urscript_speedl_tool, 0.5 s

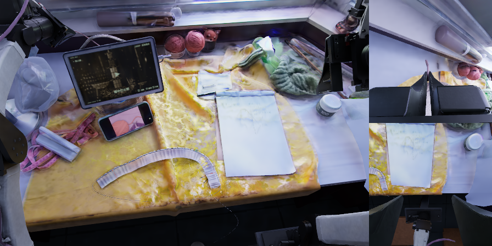R 335 400 319, -7 86 50, 99 2 12, 87. L -347 533 627, 11 49 86, 75 -61 25, 3. Camera 711, 2 87 49, 100 -2 0

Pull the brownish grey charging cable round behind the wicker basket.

speedl(in_tool([0.000, 0.000, 0.000, 0.00, 0.00, 0.00]), a=5) # right
rq_move(0) # right
speedl(in_tool([-0.054, -0.053, 0.038, 0.14, -0.14, -0.07]), a=5) # left
rq_move(255) # left
